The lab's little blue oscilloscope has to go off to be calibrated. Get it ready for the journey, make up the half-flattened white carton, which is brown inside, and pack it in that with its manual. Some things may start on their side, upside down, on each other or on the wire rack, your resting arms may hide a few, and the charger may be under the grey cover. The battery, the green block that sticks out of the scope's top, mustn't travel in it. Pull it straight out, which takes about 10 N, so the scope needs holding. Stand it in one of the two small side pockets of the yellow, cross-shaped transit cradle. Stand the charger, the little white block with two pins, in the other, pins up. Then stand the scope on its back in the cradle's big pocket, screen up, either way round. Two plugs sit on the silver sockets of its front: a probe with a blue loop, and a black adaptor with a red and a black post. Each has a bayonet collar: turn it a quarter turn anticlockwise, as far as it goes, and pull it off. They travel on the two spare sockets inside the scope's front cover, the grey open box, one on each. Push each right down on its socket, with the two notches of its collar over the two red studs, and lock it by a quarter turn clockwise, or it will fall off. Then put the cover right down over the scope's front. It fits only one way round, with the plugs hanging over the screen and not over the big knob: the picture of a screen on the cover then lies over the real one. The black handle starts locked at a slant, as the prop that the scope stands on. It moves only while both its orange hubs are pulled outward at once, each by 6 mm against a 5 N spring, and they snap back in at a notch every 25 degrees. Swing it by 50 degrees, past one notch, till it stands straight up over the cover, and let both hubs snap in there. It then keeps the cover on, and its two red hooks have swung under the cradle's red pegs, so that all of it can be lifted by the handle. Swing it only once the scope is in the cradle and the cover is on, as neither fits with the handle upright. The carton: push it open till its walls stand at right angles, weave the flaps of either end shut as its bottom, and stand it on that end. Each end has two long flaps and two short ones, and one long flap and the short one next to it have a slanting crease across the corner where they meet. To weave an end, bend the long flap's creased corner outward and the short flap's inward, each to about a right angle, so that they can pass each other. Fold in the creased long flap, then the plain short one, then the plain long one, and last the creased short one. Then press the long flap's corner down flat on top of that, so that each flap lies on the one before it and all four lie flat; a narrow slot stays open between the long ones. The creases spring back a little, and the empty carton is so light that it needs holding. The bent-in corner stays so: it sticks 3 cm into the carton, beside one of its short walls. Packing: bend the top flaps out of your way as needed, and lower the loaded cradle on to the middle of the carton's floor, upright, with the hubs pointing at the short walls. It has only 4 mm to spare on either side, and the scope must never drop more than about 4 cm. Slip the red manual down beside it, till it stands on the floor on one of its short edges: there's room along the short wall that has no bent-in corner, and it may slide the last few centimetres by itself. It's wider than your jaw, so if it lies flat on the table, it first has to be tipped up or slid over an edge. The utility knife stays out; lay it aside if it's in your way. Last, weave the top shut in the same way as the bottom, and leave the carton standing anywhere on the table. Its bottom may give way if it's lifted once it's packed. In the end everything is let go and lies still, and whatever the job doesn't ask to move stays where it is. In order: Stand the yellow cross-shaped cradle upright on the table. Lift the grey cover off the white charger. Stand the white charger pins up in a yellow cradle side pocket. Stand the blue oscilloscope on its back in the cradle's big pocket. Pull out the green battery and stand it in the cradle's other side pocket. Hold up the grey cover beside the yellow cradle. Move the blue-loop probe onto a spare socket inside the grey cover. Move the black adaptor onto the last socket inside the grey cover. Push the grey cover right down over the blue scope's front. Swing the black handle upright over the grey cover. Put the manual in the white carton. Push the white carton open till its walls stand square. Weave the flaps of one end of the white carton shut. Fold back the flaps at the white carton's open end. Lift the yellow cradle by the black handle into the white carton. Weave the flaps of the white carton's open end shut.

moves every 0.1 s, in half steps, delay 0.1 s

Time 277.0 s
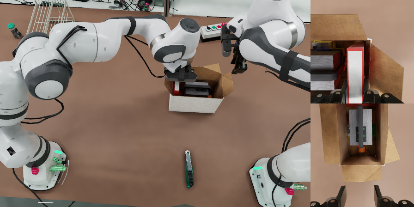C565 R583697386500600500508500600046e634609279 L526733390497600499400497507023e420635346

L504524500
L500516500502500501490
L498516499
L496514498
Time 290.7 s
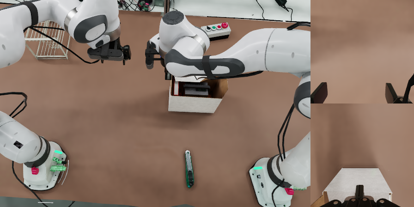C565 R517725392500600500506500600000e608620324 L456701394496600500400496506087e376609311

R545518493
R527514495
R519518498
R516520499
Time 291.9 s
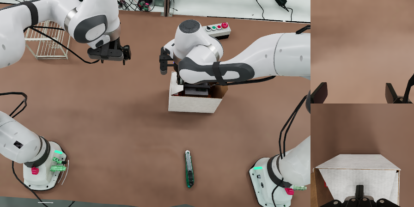C565 R530733391500600500506500600000e612617320 L456701394496600500400496506087e376609311

R505506498
R504504500
R503504499
R503504499
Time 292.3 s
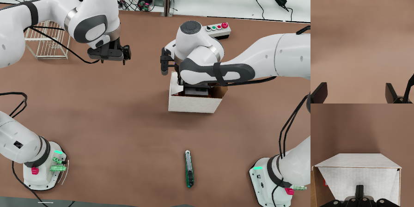C565 R530734391499600500506500600000e613617319 L456701394496600500400496506087e376609311

R503504499
R503504499
R503504499
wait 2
R501462498
R501420498
R504400486
R510418469
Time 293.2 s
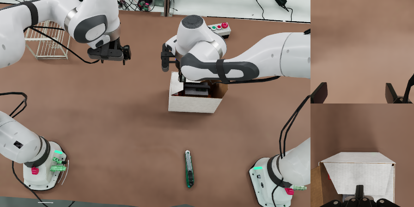C565 R531724391499600500506500600000e615615316 L456701394496600500400496506087e376609311

R519470449
R526492439
R527500438
R525498439
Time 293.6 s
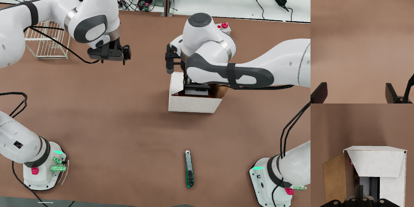C565 R535718380500600499506501600000e620611305 L456701394496600500400496506087e376609311

R523496438
R523498438
R523500438
R525506437
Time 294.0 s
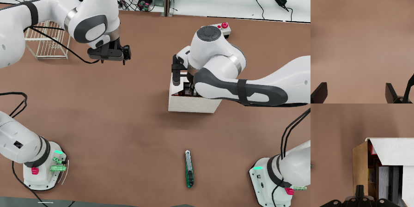C565 R541718366500600499506501600000e625609292 L456701394496600500400496506087e376609311

R519506456
R505524480
R496546500
R495550515
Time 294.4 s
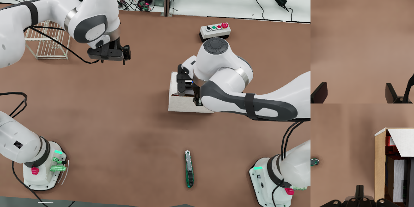C565 R544723360500600499506501600000e628609287 L456701394496600500400496506087e376609311

R496532527
R499496539
R499482544
R500482551
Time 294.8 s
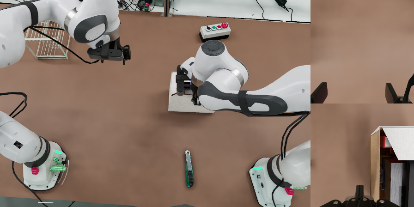C565 R544727365499600500506500600000e625609292 L456701394496600500400496506087e376609311

R500490551
R501506549
R500514547
R499510530
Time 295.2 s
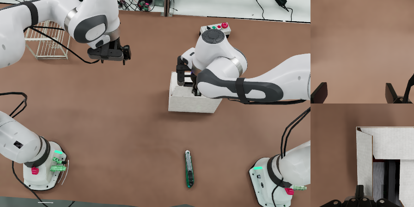C565 R545727375499600499506501600000e623610298 L456701394496600500400496506087e376609311

R496514522
R498514519
R498520523
R498516519
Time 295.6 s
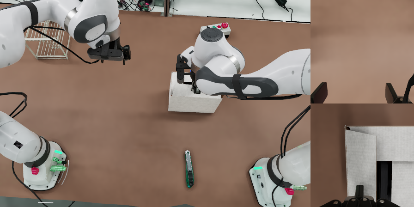C565 R545730379499600499506501600000e621610302 L456701394496600500400496506087e376609311

R498510514
R498508510
R497512512
R498512514
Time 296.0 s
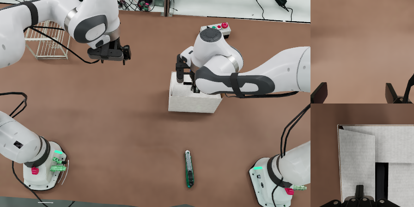C565 R545732380499600499506501600000e620611305 L456701394496600500400496506087e376609311

R498512514
R498508513
R497504507
R497502505
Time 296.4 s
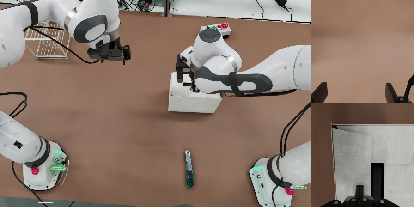C565 R545734382499600499506501600000e620611307 L456701394496600500400496506087e376609311

R498502504
R498502504
R498502504
R498502504
R498502504
R498502504
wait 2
R499458502
R499414502
R512392499
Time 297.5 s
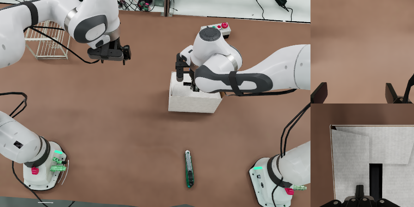C565 R545730383499600500506500600000e621611305 L456701394496600500400496506087e376609311

R523406493
R548462496
R563488497
R574502493
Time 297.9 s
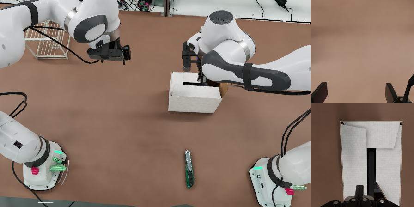C565 R554716382500600499506501600000e626609295 L456701394496600500400496506087e376609311

R570498493
R567494494
R569496495
R569496495
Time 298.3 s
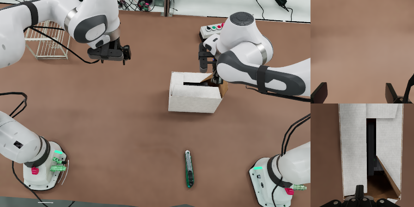C565 R567716382500600500506500600000e630609288 L456701394496600500400496506087e376609311

R570496493
R570496493
R563508492
R558520494
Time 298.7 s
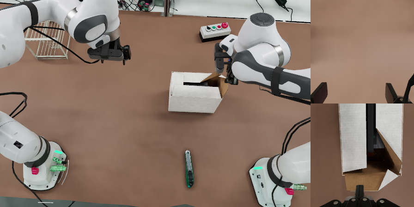C565 R582716381500600499506501600000e634609281 L456701394496600500400496506087e376609311

R529542498
R506552501
R471536504
R452514508
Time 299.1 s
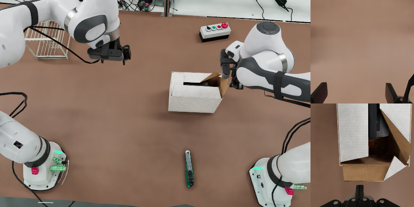C565 R587726380499600499506501600000e634609282 L456701394496600500400496506087e376609311

R443502508
R448512507
R457526506
R462532506
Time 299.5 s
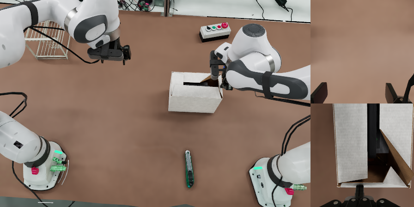C565 R577729381500600499506501600000e631609289 L456701394496600500400496506087e376609311

R465532503
R467530504
R479514503
R490504502
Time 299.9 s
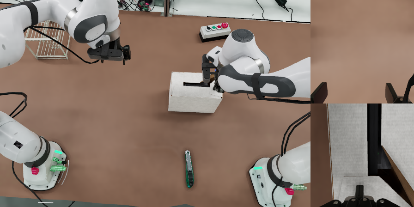C565 R571734382499600500506500600000e629609293 L456701394496600500400496506087e376609311

R498458499
R498414499
R495406524
R493440548
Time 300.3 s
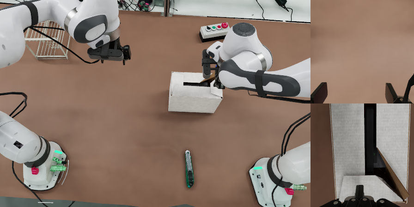C565 R571720383499600501506499600000e629609293 L456701394496600500400496506087e376609311

R492490574
R493500581
R491494571
R491508557
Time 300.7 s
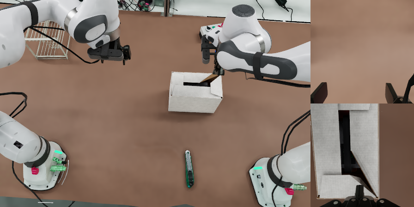C565 R570720397499600500506500600000e627609300 L456701394496600500400496506087e376609311

R494524550
R497540525
R501542503
R508522473
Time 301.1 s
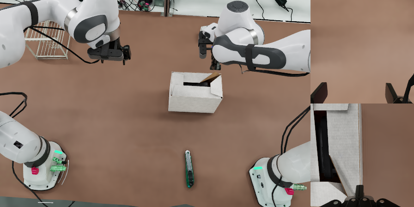C565 R569726404500600499506501600000e624611309 L456701394496600500400496506087e376609311

R515504459
R519502456
R517516459
R518530471
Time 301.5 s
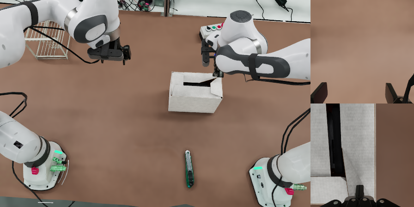C565 R572730397500600499506501600000e626610304 L456701394496600500400496506087e376609311

R518528475
R512510484
R503502493
R500466496
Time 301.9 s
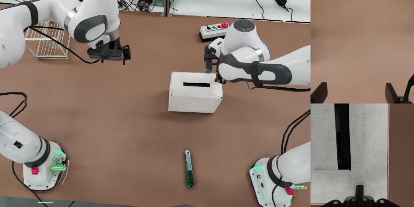C565 R575734393500600500506500600000e627609301 L456701394496600500400496506087e376609311

R497430496
R484404492500500500524
R473412483500500500524
R457430478498500499540
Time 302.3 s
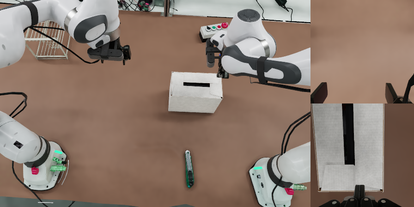C565 R574720392500600500506500600008e629609295 L456701394496600500400496506087e376609311

R453430478498500499540
R451422477500502500540
R454424476500502500540
R475456484500500500540
